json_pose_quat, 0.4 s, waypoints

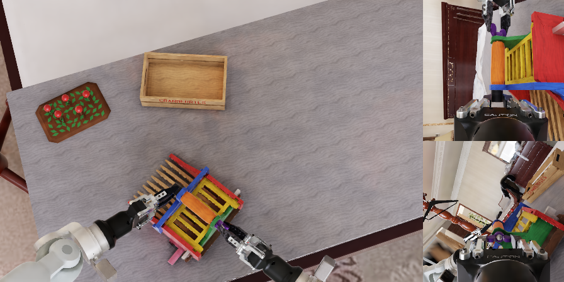R 378 -70 211, 80 60 0, 29 -39 -87, 46. L 485 21 212, 36 -90 -23, -15 19 -97, 23. Camera 164 15 1458, 32 -8 -95, -25 -97 0
{"right": {"position": [0.378, -0.070, 0.211], "rotation": [0.533, -0.692, 0.146, -0.464], "gripper": 0.046}, "left": {"position": [0.485, 0.021, 0.212], "rotation": [0.098, -0.175, 0.765, -0.612], "gripper": 0.023}}

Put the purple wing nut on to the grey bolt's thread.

{"right": {"position": [0.379, -0.069, 0.209], "rotation": [0.670, -0.583, 0.399, -0.226], "gripper": 0.000}, "left": {"position": [0.486, 0.021, 0.212], "rotation": [0.095, -0.173, 0.765, -0.613], "gripper": 0.000}}
